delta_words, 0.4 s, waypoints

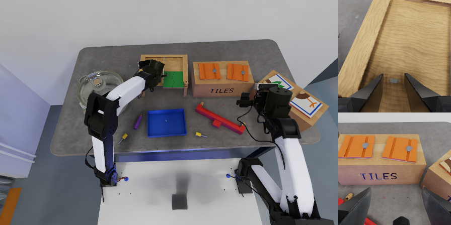R 325 602 405, 2 53 85, 100 0 -2, 61. L -116 731 605, -15 71 69, 98 0 22, 26. Camera 862, -2 88 47, 100 2 0

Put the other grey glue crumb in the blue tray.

R right 0 tipaway 0 open 1 L right 1 down 2 cw 1 close 26
